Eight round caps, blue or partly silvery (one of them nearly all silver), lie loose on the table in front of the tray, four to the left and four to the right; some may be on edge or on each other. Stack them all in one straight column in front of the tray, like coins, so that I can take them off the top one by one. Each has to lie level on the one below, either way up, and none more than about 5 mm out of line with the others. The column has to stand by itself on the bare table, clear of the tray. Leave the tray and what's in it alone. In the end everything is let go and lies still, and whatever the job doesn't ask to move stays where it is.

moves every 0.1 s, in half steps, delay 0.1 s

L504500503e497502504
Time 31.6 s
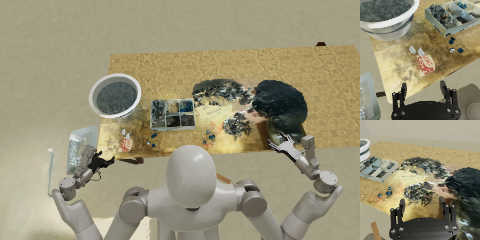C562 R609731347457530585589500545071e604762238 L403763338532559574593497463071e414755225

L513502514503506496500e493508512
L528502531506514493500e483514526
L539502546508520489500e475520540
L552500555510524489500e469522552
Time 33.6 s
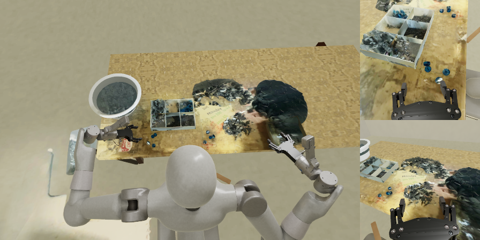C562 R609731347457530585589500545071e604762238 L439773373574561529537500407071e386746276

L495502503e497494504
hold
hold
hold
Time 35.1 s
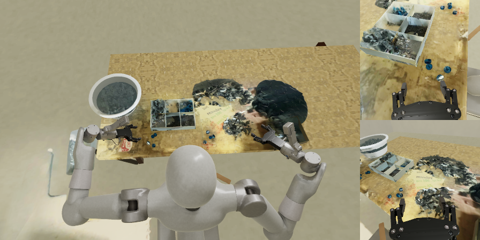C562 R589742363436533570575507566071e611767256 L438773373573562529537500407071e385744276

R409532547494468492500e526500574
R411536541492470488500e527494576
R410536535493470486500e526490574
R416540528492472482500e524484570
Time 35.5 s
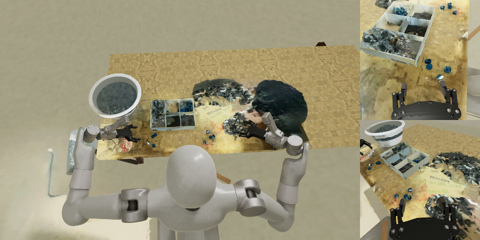C562 R573749371427540555562506578071e616766268 L438773373573562529537500407071e385744276

R426544521493474479500e522480567
R437546516493476477500e522476561
R448548511493478477500e519472555
R461546507493482475500e519470551
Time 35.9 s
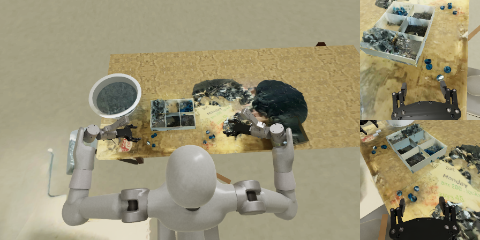C562 R558760374425554538548504588071e620762280 L438773373573562529537500407071e385744276

R474544506493484477500e516470543
R482540504494488478500e514472535
R491536504495490480500e512476530
R497528504497492484500e508480523
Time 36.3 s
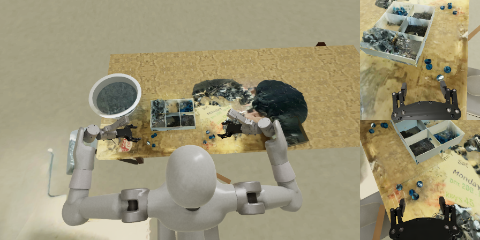C562 R553771375433569527538501593071e623757288 L438773373573562529537500407071e385744276

R499520503499494487500e507484514
R500512500498498492500e504490509
Re502496504
hold
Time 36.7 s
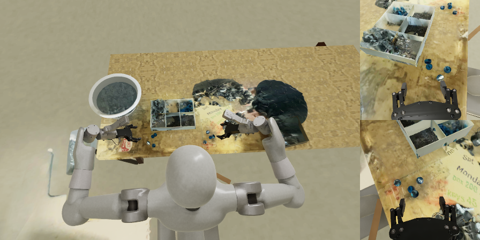C562 R553773375436573524536500593071e624755291 L438773373573562529537500407071e385744276

hold
hold
hold
R493506503499496498462 L511506499498498505462
R484510508499492494462 L521510497494496511462
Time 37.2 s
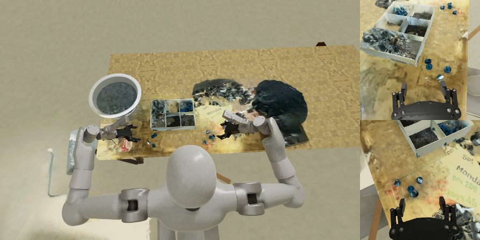C562 R552774375437574523535500594060e625753292 L438774373572563530538500408059e385743277

R481510511499490494473e510470531 L526512494493498514474e489468505
R483506510499490494492e511464528 L524510495495498513493e487462506
R494508511498494492500 L519512493494498511500
R489504510500494496500 L520510495495498509500
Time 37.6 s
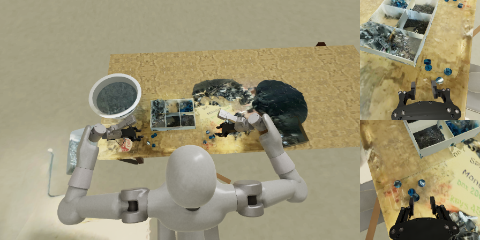C562 R549777377439577518529500596034e625750297 L443776373565571528541499409034e384739278

R488506508501494497500 L517508499497498508500
R487506506500494496500e507472519 L518508496497500508500e497486508
R489506505498494496500e510466517 L516508497497500508500e494484507
R498502510500496496500 L512506497497498508500
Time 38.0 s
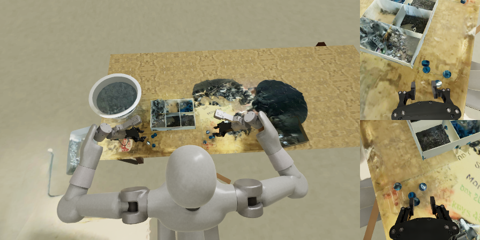C562 R546779377441579515524500597034e625747301 L445778372560575527542499409034e384738279

R497500508 L511504499
R494502505499496498500 L513504499500500504500
R493504503e506474513 L512504497498500505500
R491502504501496497500e508468512 L512502497498500505500
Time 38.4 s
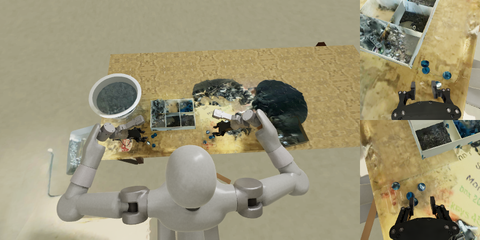C562 R545779378441580513522501597034e625745303 L447779372557577527544500410034e384738280

R502502508 L510502498e498492505
R497498508501498497500 L510502498499500503500e498490505
R495502504 L508504498
R495502503500498500500e503482507 L508502498499500503500
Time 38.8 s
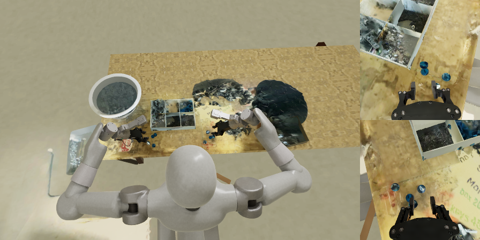C562 R544780379443581512521500598034e626741305 L448780372555579527544500410034e384737282

R495502503e504478509 L508502498499500503500
R502500508501498497500 L508502498499500503500
R498500505 L510502498499500503500
R495500503 L508502498499500503500
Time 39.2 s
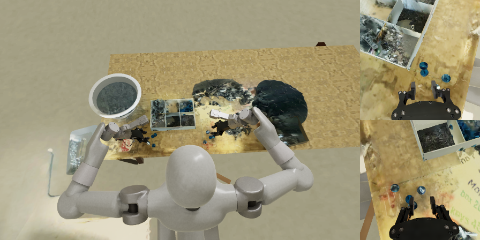C562 R544781379443582511519500598034e626739307 L449780372553580527545500411034e384737283

R496502502499498498500 L508502498499500503500e498492505
R497502504e501482511 L508502498499500503500e498490505
R495500503e502480510 L505502497500500504500
R499498507501498497500 L507502497
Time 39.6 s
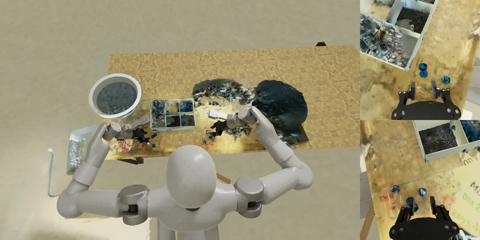C562 R543781379444582510518500598034e626738308 L450781372552581526546500411034e384737284

R498500505 L507502497499500503500
R495500504 L506502499
L506500499
Re501490502 L504500498
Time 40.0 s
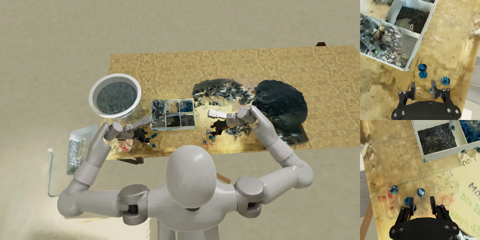C562 R542781380444583510517500599034e626737309 L451781372550582526546500411034e384737284

Re503490501
R504498503
hold
hold
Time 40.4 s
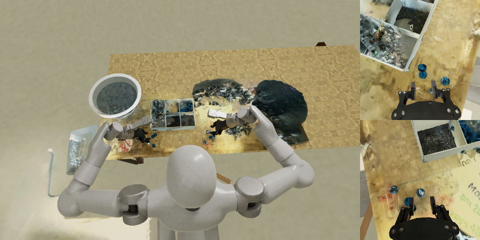C562 R542781380444583510517500599034e626736309 L451781372550582526546500411034e384737284

hold
hold
hold
hold
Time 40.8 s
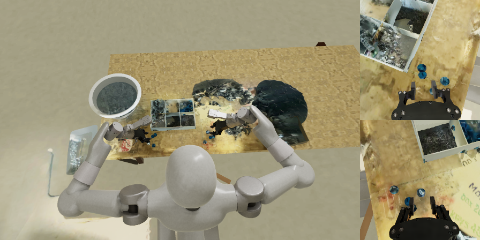C562 R542781380444583509517500599034e626736309 L451781372550582526546500411034e384738285

L506504504
L511508506
L515508508
L514508511
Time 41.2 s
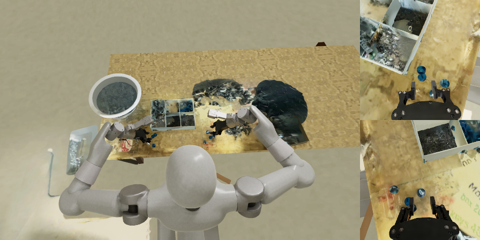C562 R542781380444583510517500599034e626736309 L453783372551582526545500411034e385739286

L514510511
L511508510
L508512507
L506514508
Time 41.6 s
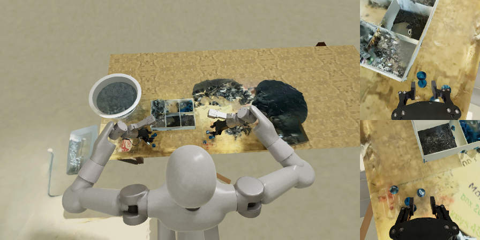C562 R542781380444583510517500599034e626736309 L456784374551582526545500411034e386741288

L504516505e501496506
L502518504e499494503
L497516504
L497512504
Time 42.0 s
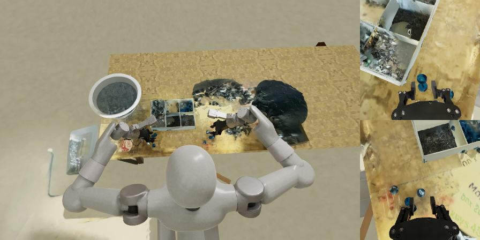C562 R542781380444583510517500599034e626736309 L457787374551582526545500411034e386741289

L498510501
L498508501
L498508501
L498508501
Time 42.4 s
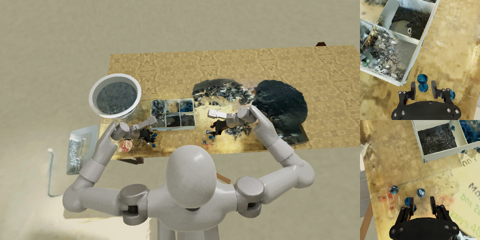C562 R542781380444583510517500599034e626736309 L457788375551582526545500411034e386742289

L496508502
L496508502
L498510501
L498510501
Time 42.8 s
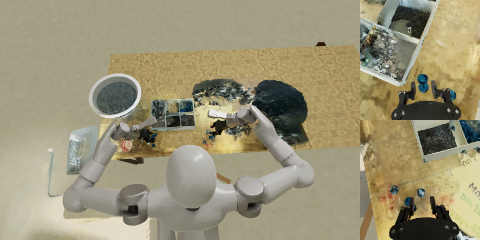C562 R542781380444583510517500599034e626736309 L457789375551582526545500411034e386742289

L498508501
L496510500
L496512500
L496514500
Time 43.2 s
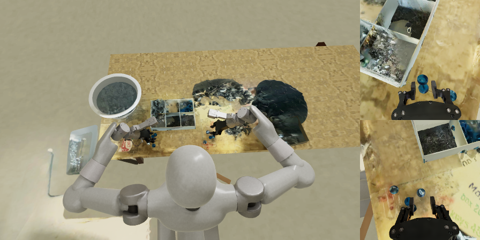C562 R542781380444583510517500599034e626736309 L457789375551582526545501411034e386742289

L496514500
L500500500500500500500
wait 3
L497500499498498501500
L495498498496498502500
L495498498498498501477
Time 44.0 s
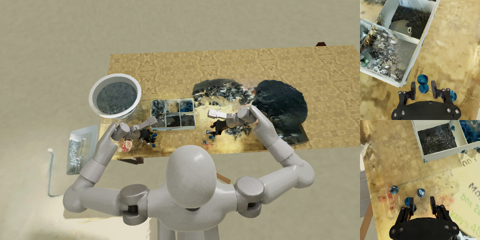C562 R542781380444583510517500599034e626736309 L457789374551582525545500411034e386742289

L495498503501498502477
L498500501500498500484
L498500501500500500491
L500498500500500500491
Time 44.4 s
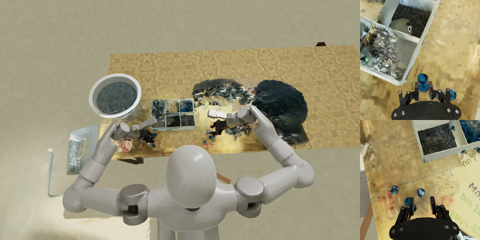C562 R542781380444583510517500599034e626736309 L457789374550583526546500411019e386742289

L499500503500500500491
L496498502
L495498498
L491498495
L490500493
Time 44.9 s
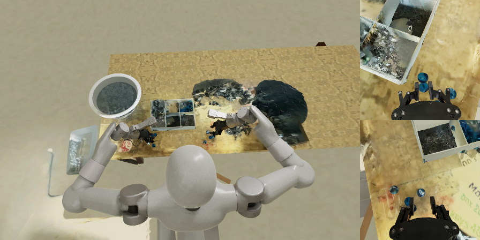C562 R542781380444583510517500599034e626736309 L456789374550583526546500411019e386741288

L492500493
L492500493
L492486493
L493472494
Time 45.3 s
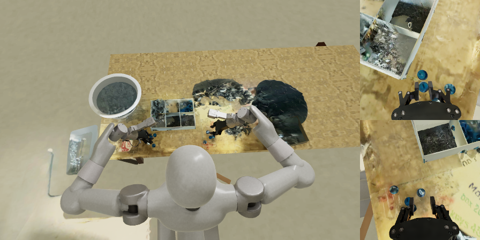C562 R542781380444583510517500599034e626736309 L454789373550583526546500411019e385740287

L507474497500502500490
L522480499500506500490
L531486495500508500490
L525488497502506499490
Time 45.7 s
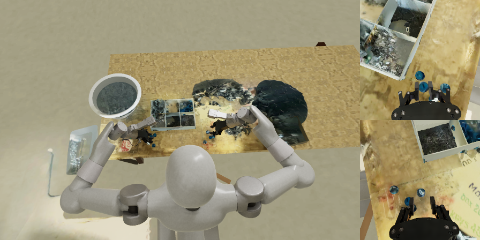C562 R542781380444583510517500599034e626736309 L457784372551583524544500410019e385739288

L527494496502506499490
L529496495500506500490
L532496494500508500490
L527496496500508500490e504496518
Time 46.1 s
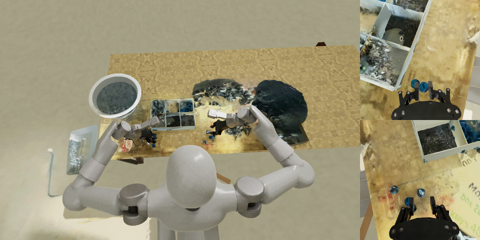C562 R542781380444583510517500599034e626736309 L461783372552583523540500409019e386741291

L529498495500506500490e504494518
L528498498500506500490
L533498496500508500490
L527498496500506500490
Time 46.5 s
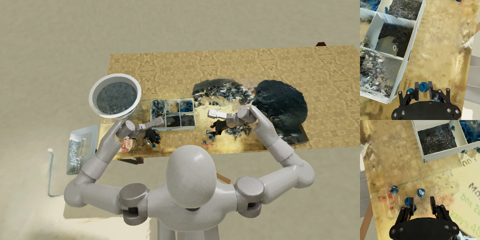C562 R542781380444583510517500599034e626736309 L467783371552583520536500407019e387741294

L527500496500506500490
L529500495500508500490
L532500494500508500490
L527500496500506500490
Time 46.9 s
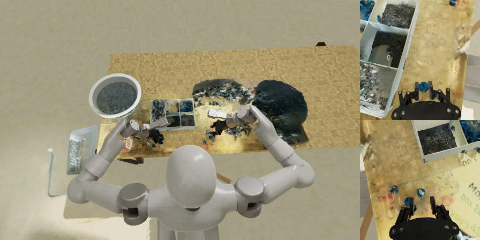C562 R542781380444583510517500599034e626736309 L473784370553583518532500405019e389742298

L527502496502506499490
L529502495500506500490e506496517
L531502495500508500490e507494519
L525500497500508500490
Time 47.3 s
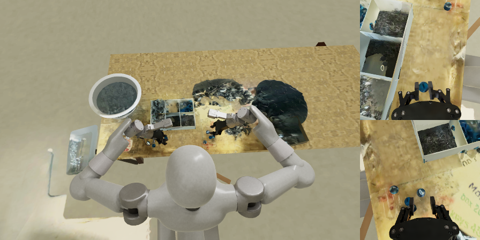C562 R542781380444583510517500599034e626736309 L478784369554583516528500404019e391743301

L522502499
L519502498500504500490
L519502498
L519502498500504500490
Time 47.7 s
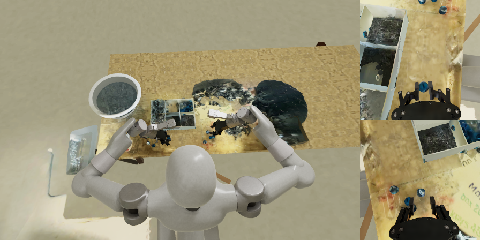C562 R542781380444583510517500599034e626736309 L482785368554583514525500403019e392744304

L517502499502504499490
L514500498500504500490
L511502499e500490509
L511502499500504500490e500488509
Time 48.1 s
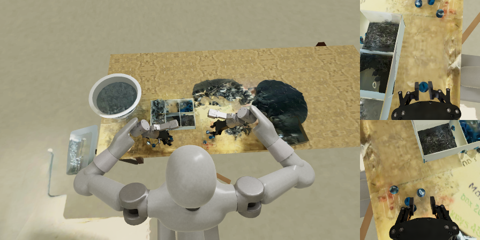C562 R542781380444583510517500599034e626736309 L485785368555583512522500403019e394744306

L505502502
L507500501
L509500500
L509502500500502500490
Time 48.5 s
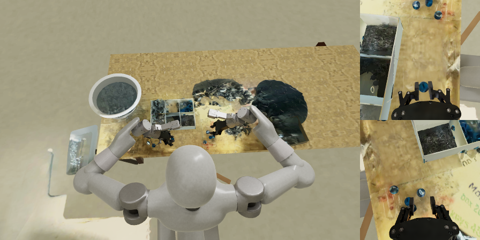C562 R542781380444583510517500599034e626736309 L487785368555583512521500402019e394743307

L508502498
L506500499
L504500500
L505500502500502500490e499488507
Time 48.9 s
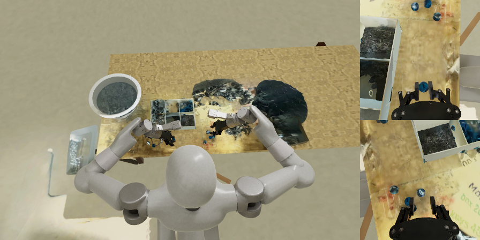C562 R542781380444583510517500599034e626736309 L488785367555583511520499402019e395743308

L506502499e499488507
L504500503
L504500500500502500490
L506500499
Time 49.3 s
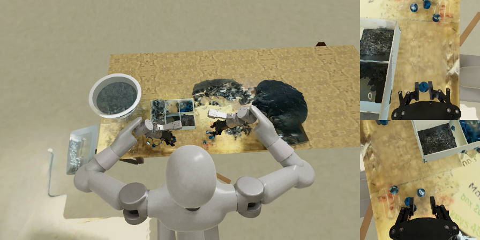C562 R542781380444583510517500599034e626736309 L489786367555583510519500402019e395742309

L504502500
L504502500
L505502502500502500490
L504502500
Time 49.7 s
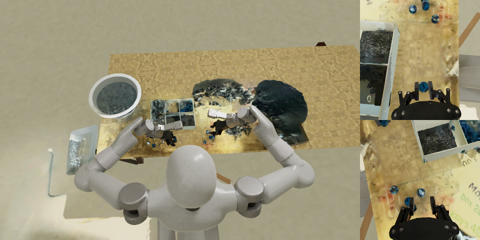C562 R542781380444583510517500599034e626736309 L491786367556582510518499402019e395742310

hold
Le496490502
Le496490502
hold
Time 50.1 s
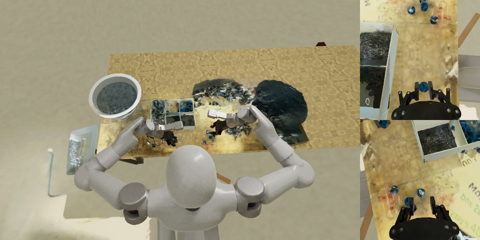C562 R542781380444583510517500599034e626736309 L491786367556582509517499402019e395742310

hold
hold
hold
R494504501
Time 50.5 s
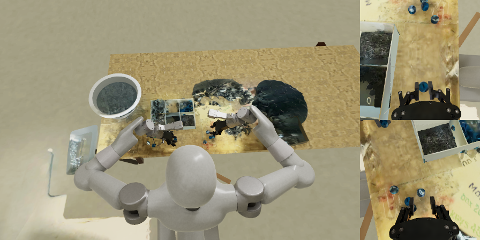C562 R542781380444583510517500599034e626736309 L491786367556582509517499402019e395742310

R486510502
R481514502
R483514501
R483514501
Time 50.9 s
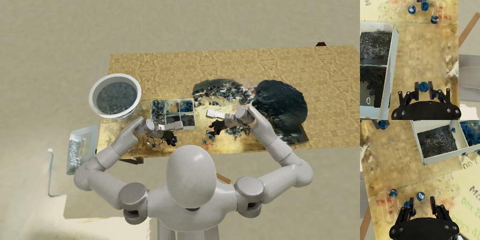C562 R539783380444582510517500599034e625737311 L491786367556582509518499402019e395741310

R487512500
R488514499e499494507
R491518500e499492507
R495512503
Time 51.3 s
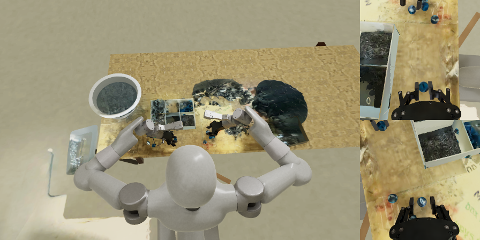C562 R537785380444582509517500599034e624737312 L491786367556582509518499402019e395741310

R496512502
R496516500
R497516499
R499512498
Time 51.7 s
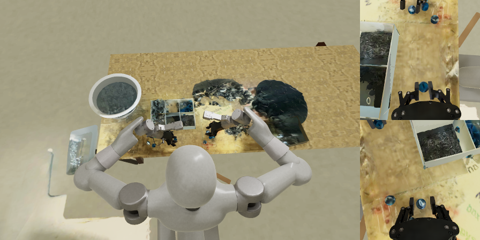C562 R537788381444582510517500599034e624737312 L491786367556582509518499402019e395741310

R499508498
R499508498
R499508498
R499508498
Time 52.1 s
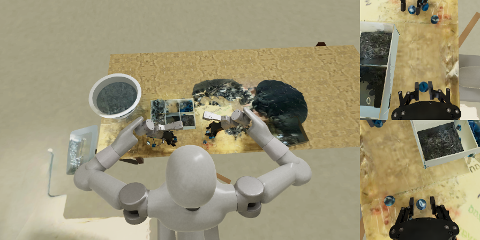C562 R537789381444582510517500599034e624738312 L491786367556582509518499402019e395741310

R499508498
R499508498
R500508500
R500510500
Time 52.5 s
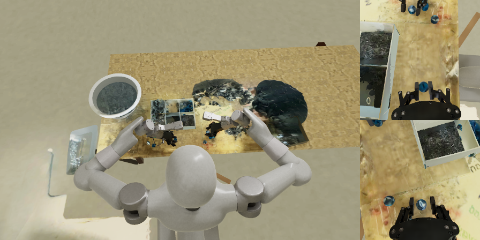C562 R536789381444582510517500599034e624738312 L491786367556582509518499402019e395741310

R499512498
R501514497
R501516497
R500500500500500500500
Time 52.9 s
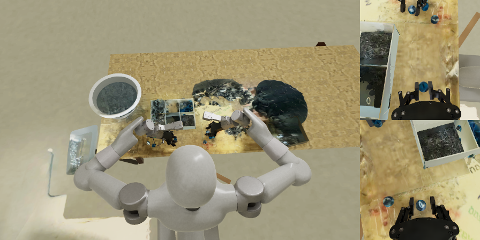C562 R536789381444582510516499599034e624738312 L491786367556582509518499402019e395741311

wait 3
R501500497 L512500501
R503498496497500499500 L524500504
R501498497 L523500502
R500498500499500498477 L523504502
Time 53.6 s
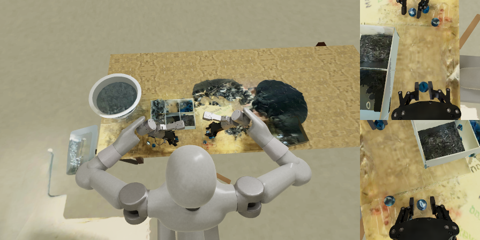C562 R537789381444582509517500599034e624738312 L493786368556582510518499402019e397742312

R500500500500500500477 L525508506
R497500499500498500484 L521512503
R497500499500500500492 L513514500
R500500500500500500492 L505512497e500492504
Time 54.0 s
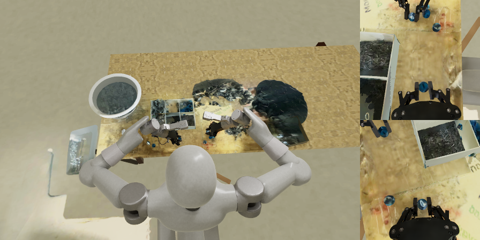C562 R537789381444583509517500599019e624738312 L498788369556582510518500402019e399743315

R500498500500500500492 L503510496e496488502
L498504501501500502514
L500502500501500502514
L500500500500500500511
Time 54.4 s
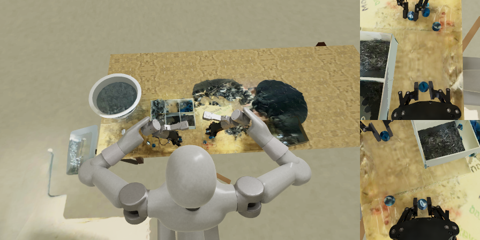C562 R537789381444583509517500599019e624738312 L498789369555583510518500402030e399743315

hold
hold
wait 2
R500486500 L490484498
R500472500 L479468497
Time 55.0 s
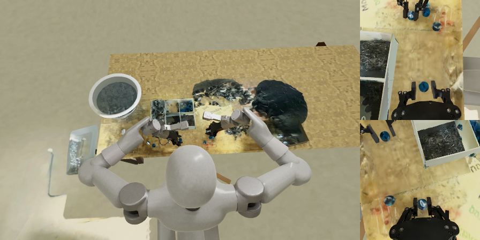C562 R537789381445583509517501599019e624738312 L498789368556583509518499402032e399742315

R490474498503498501490 L472470497
R482484495503496501490 L471484496
R476488491500496500490 L471492494
R474488492500496500490 L472492493
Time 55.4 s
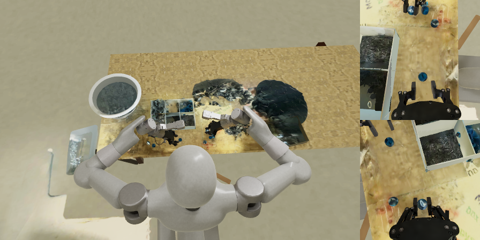C562 R535784380444583509516500599019e624737313 L492785367556583509518499402032e395739312

R473492490500494500490e494490516 L472492493
R475496489e493490514 L472494493
R474494492502494499490 L471494496e482476480
R473496490 L472494493e482476480
